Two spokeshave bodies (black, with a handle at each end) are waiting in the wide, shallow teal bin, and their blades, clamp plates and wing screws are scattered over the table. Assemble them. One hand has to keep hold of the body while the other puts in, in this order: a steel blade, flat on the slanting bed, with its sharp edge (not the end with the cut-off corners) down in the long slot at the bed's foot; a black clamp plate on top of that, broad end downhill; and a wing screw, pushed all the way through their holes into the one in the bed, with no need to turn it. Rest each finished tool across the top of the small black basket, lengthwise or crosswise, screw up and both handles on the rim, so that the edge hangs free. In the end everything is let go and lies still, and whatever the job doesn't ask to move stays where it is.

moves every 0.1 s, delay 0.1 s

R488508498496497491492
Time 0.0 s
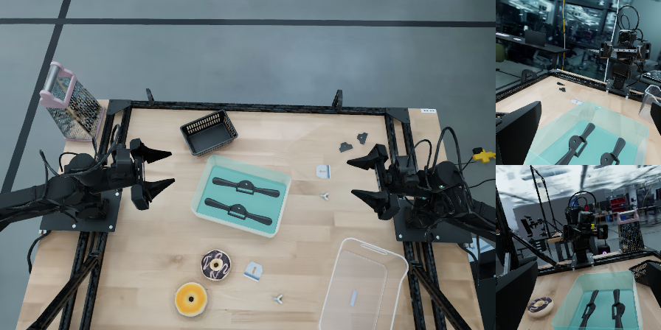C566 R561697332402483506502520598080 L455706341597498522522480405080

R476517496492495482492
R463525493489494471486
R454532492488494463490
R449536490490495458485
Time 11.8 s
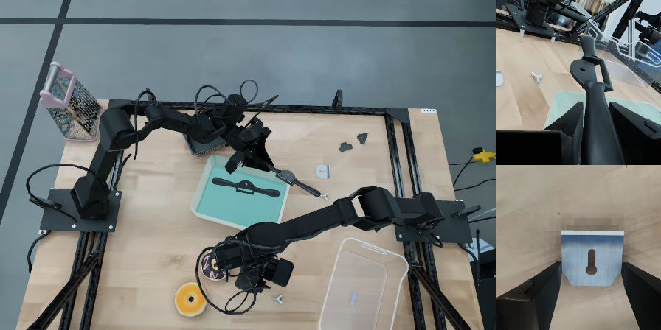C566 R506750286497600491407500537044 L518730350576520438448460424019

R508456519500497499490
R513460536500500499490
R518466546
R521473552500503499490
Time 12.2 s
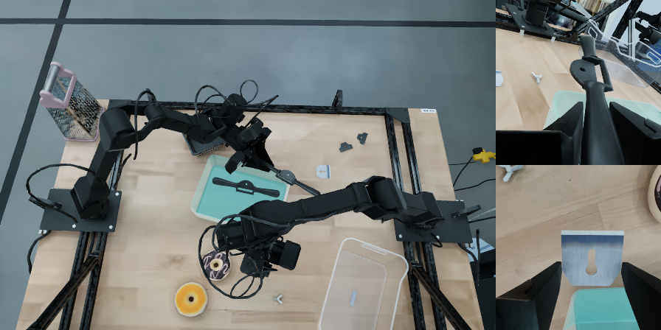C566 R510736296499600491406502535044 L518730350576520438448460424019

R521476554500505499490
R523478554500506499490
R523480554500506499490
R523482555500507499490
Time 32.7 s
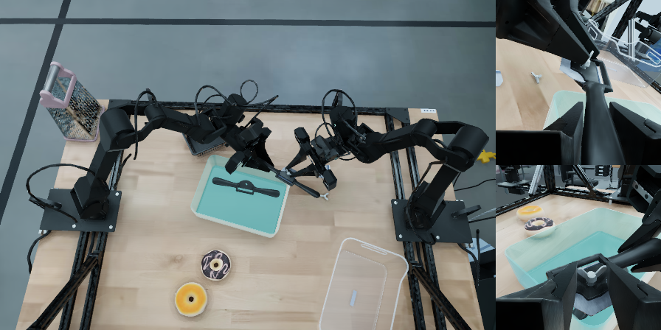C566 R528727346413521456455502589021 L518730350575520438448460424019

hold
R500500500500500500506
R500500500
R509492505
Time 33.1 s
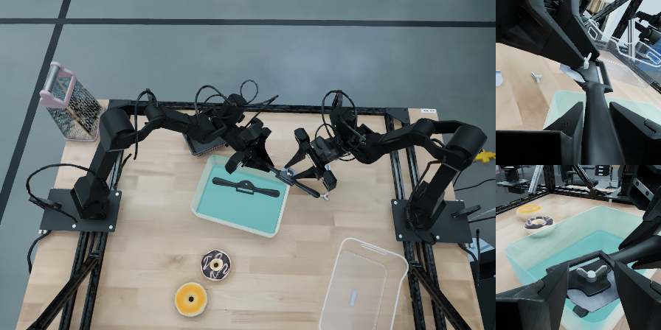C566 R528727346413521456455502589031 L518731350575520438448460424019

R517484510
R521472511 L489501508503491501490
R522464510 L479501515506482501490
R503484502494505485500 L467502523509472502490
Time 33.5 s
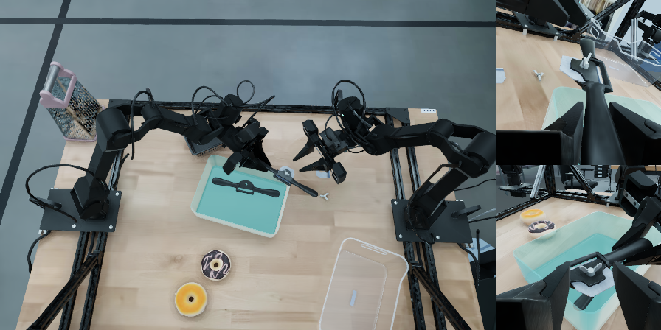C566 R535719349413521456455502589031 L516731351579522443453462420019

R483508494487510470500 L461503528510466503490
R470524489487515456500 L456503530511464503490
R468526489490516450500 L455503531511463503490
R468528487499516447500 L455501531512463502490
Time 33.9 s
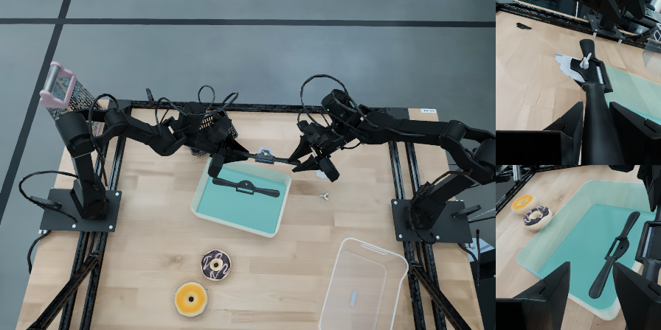C566 R526724347428560464481534592031 L498731364594533495503477403019

R468529487505514447500 L454502531511463503490
R471529491514513452500 L454501530509471502490
R476531492520511456500 L454502530507479501490
R488529498521508466500 L454503529503490500490
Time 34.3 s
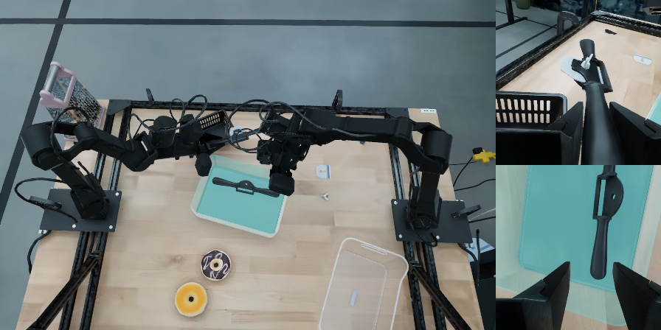C566 R516735343473594482514523596031 L482732374588534534540490409019

R497524499519506475500 L455502527501497500490
R501514502510503488500 L460502524
R500503501503501497500 L466503520
L476505514
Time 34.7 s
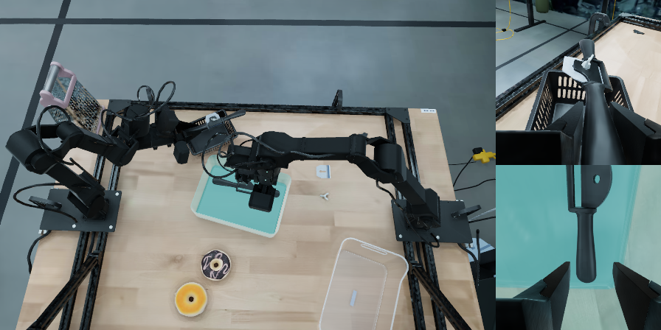C566 R514743342502600504523496597031 L465733385586533540545491411019

L483508511
L493506504
L498502501
hold
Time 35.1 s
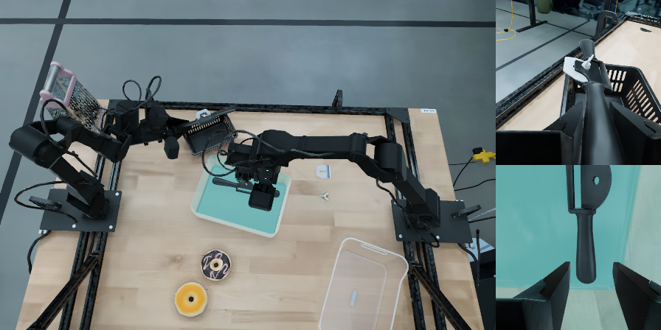C566 R514743342501600503524497597031 L459735388586532540545491411019

hold
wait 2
R499504499501499500500 L500504501
R499509499 L500508501500500499490
R499512499501498500500 L500510501500500498490
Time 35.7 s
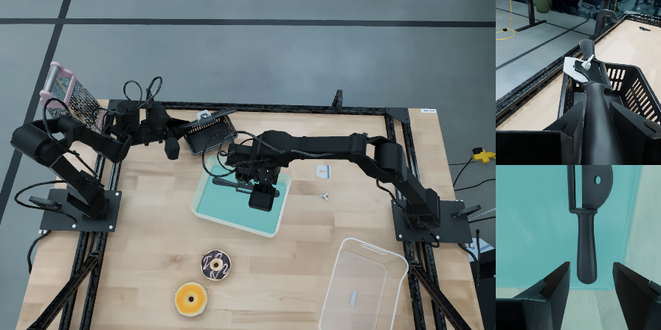C566 R514744342501600503523497597031 L459736388586532540544491411019

R499513499 L500510501500500497490
R500517499 L500509501
R499521499 L500510500
R500520500 L500506500500500500514
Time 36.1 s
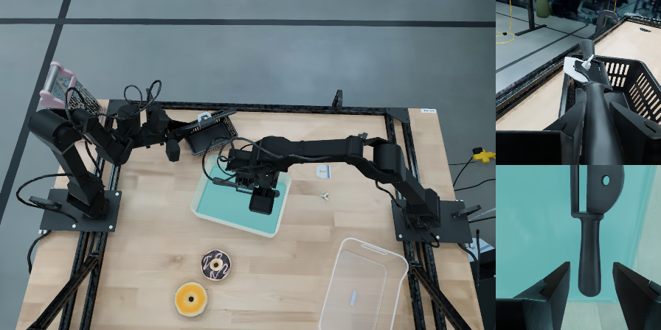C566 R514751342501600504521496598031 L459740389587530540544490411019

R500515500 L500502499
R500507500500500500490 L499500500500500500506
R500503500500500500490
R500500500500500500485 L499501500500500501504
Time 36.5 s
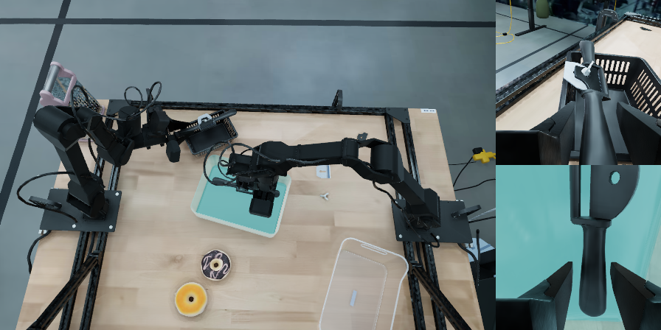C566 R514755342501600504521496598022 L459740389587529540544490411027

R500500500500500499490 L500501499500500501505
R500500500500500500482 L499489499
R500500500501500500482 L498477499
R500493500500500500482 L504474499499501500500
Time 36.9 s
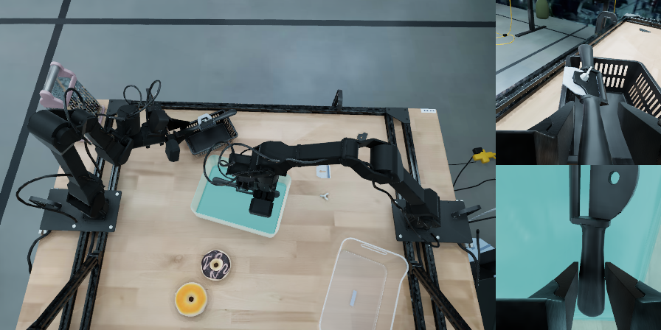C566 R514755342501600504521496598019 L459737388587529540544491411031

R500485500 L511475498499503500500
R500468500 L530476496500509500500
R499455500 L544479494500513500500
R499455500499506501490 L554479491501517502505
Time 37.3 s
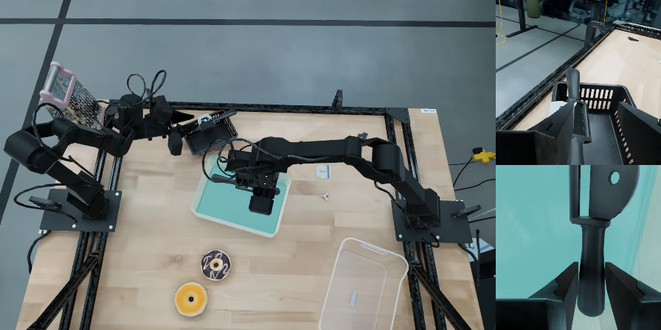C566 R514744342501600504521496598019 L469727387591530530534490407031

R500463499497512502490 L557480489501519503505
R506465496494519503490 L556482482503528508505
R513461495493522504490 L554482475505537512500
R528476490492523504490 L550480467505543509500
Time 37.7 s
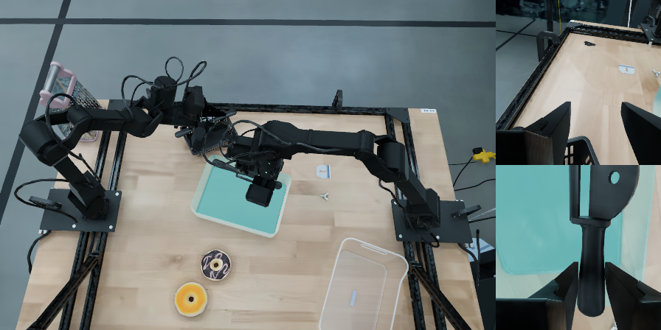C566 R515731341499600499539501592019 L489720382593536503506494400037

R540495485492522503490 L546482462503543504500
R542509484492520502490 L542486460500540498500
R537510485492518502490 L539492460498537495500
R528508489494514502490 L526511471496529493505
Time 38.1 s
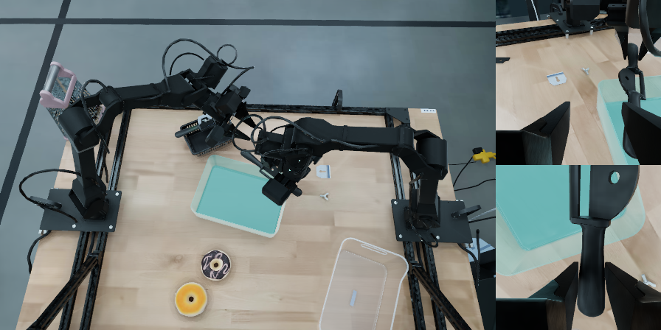C566 R530728336494599491564511576019 L507715367579539453450496413037

R522506492496512501490 L514525484495520493505
R511502496498506501490 L504528495496512493500
R503501499 L501523498496508494500
L500512499498504497500
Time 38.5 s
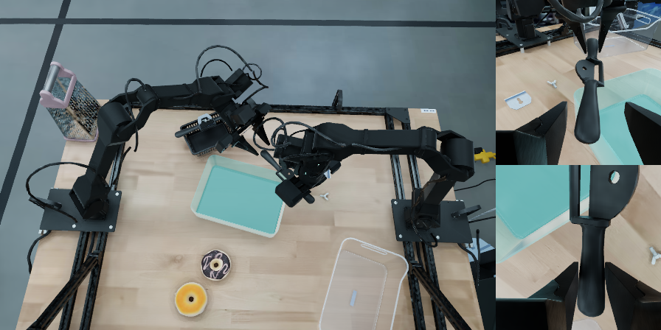C566 R537730333491599487574515566019 L513724361567529432429497429042

L500504500
hold
hold
hold
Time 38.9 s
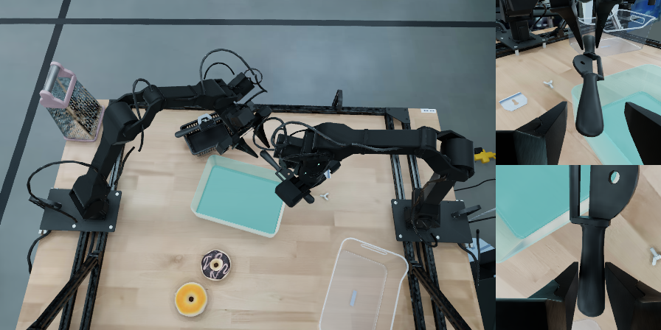C566 R537730333491599487574515566019 L513726361566527430427498431042

L506504495500502495500
L512509490501505491500
L516511485501504494500
L516507483
L512505487
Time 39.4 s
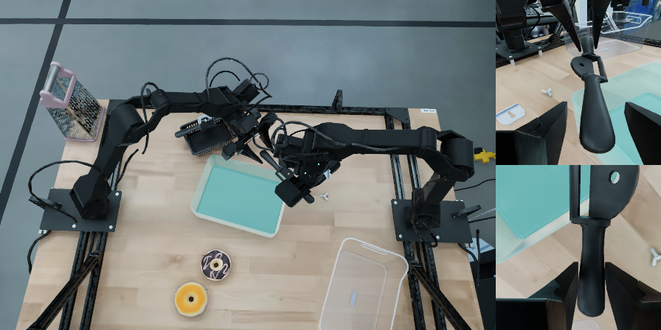C566 R537730333491599487574515566019 L517729356565522427425504434042

L508503491
L503501497500499500481
L500502499500499500481
L499501500500500500476
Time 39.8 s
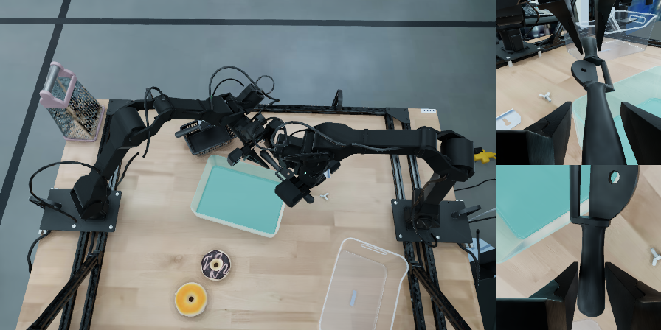C566 R537730333491599487574515566019 L520730353565523428425504434025

L500500500500500500486
L500499501500500500482
L500500500500500500482
R500499500500500500514 L500499501500500500483
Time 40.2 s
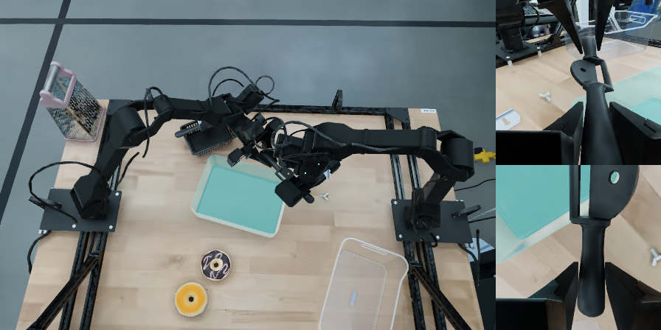C566 R537730333491599487574515566019 L520730353565523428425504434019

R500499500500500500505
R500499500500500500519
R501501500500500500512
R503485502500500500509
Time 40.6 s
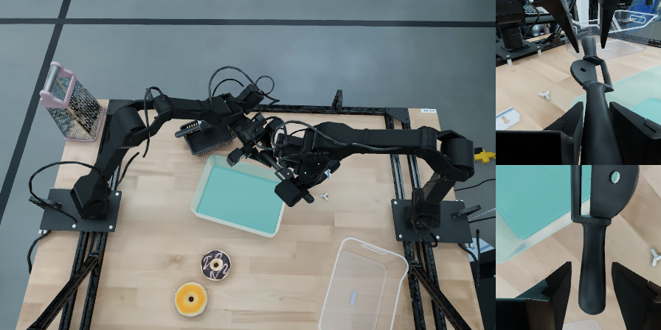C566 R537730333491599487574516566033 L520731353565523428425503434019

R505469504
R507470509499516498500 L500500500496500504490
R510481514497532495500 L500500500492501509490
R515498523496547494507 L500500500489501512490
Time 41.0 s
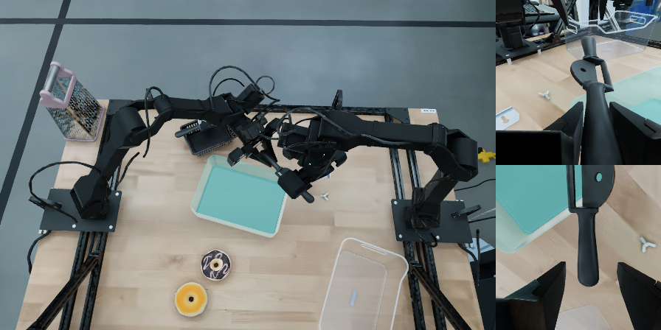C566 R539720336491599487582515556038 L520731353564523427425499434019

R522508530497554494507 L500500499489501512490
R524515533497556493507 L500500499490501511490
R523516532496556494500 L500500499489501511490
R523519531496556495505 L500500500489500511490
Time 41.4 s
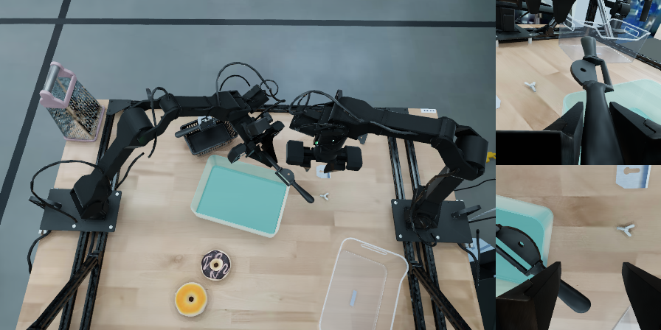C566 R549724349492599491597505476046 L520731353559521422427474437019

R522522530497556495500 L500500500489500512490
R519528527497557494505 L500499500494501507490
R517534523497557495500
R510540513497551495500
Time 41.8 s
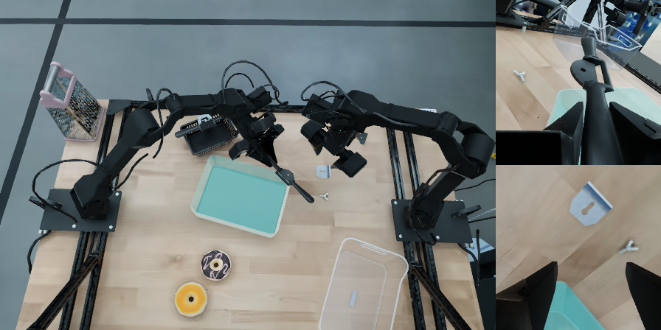C566 R556733359494600494560499420051 L520731353557520420430460441019

R505542506497546495500
R501535501498536497500
R501528500499528498500
R500514500500514499500
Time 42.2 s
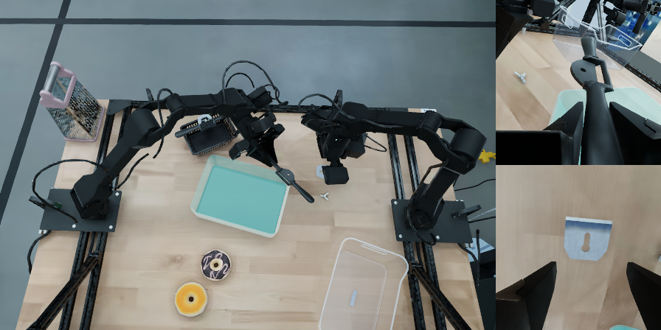C566 R559747361497600495504495400052 L520731353557520420430461441019

R500505500500505499500
hold
hold
hold
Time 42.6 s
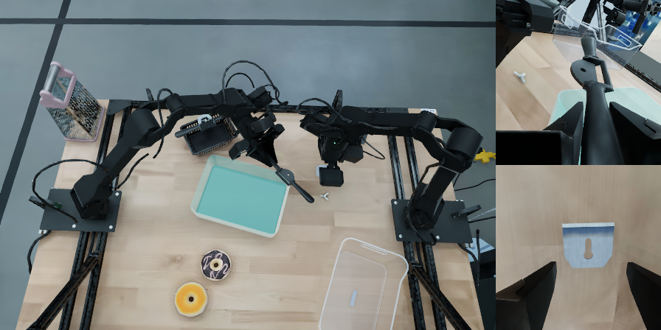C566 R558750361497600496496495400052 L520731353557520420430461441019

hold
R499504500501499499500
R498507500503499498500
R499510500503499497505
R499510501503499497505
R500510500
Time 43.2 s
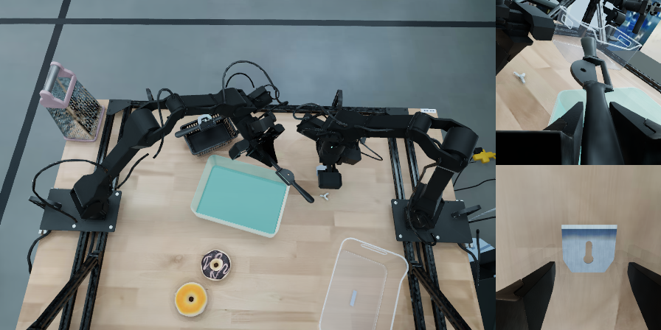C566 R558753361501600498498499400055 L520731353557520420430461441019

R500511500
R500509499
R500507500
R501504500500500500488
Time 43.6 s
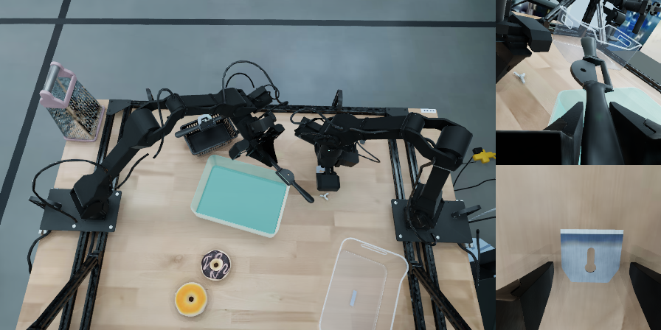C566 R558756361502600500498500400056 L520731353557520420430461441019

R501502500500500500488
R501500499500500500486
R499497499500499501492
R501499498499499500460
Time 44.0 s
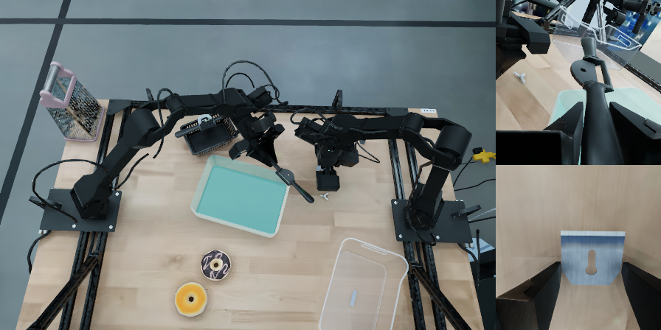C566 R558757361502600500498500400045 L520731353557520420430461441019

R500500499500500500460
R499496500500500500460
R500492500
R500482500500477500490
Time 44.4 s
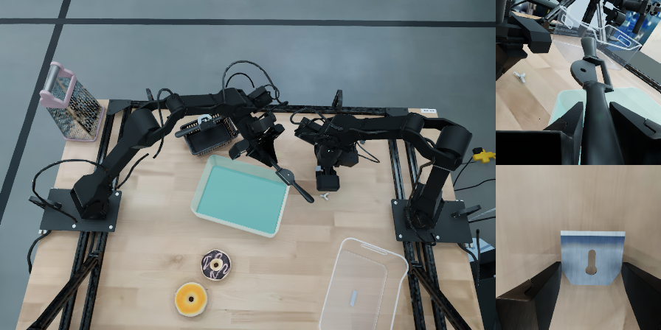C566 R558756361501600500499500400044 L520731353557520420430461441019

R500474500500455500490
R499470500500442500490
R500470499500442500490
R498472495500441501490
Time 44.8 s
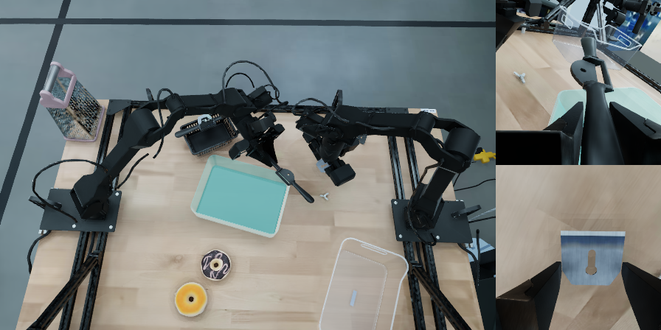C566 R557746361501600499555499417044 L520731353557520420430461441019

R496474492500441501490
R494478487500442500490
R492480485500442501490
R490485482500441501490
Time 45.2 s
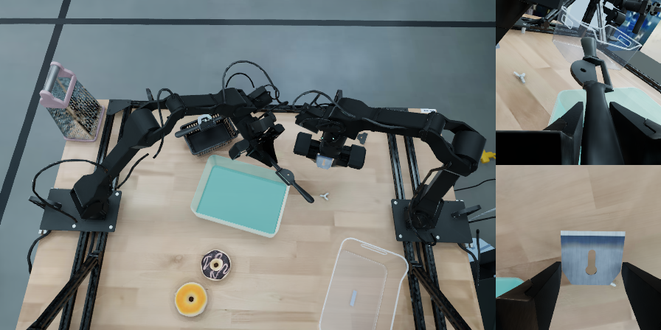C566 R555736357501600497599498483044 L520731353557520420430461441019

R489487481500442501490
R487487482500441501490
R485487484500441501490
R482487489500441502490
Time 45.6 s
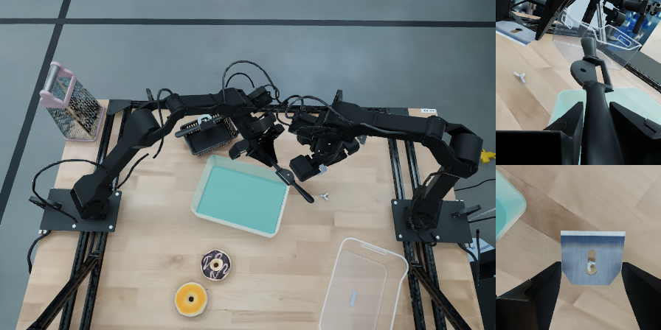C566 R549730350502600496573501568044 L520731353557520420430461441019

R479486492500441502490
R477486498500442502490
R475487502501442502490
R475489504501444503490
